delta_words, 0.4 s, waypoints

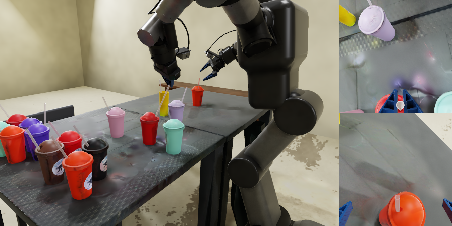R 216 233 1554, -74 64 22, -8 -41 91, 100. L 4 193 991, 18 78 60, 69 33 -64, 6. Camera 459, 0 30 95, 100 -1 0

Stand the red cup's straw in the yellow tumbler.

R right 0 open 1 L right 16 up 91 away 17 tipleft 1 close 6
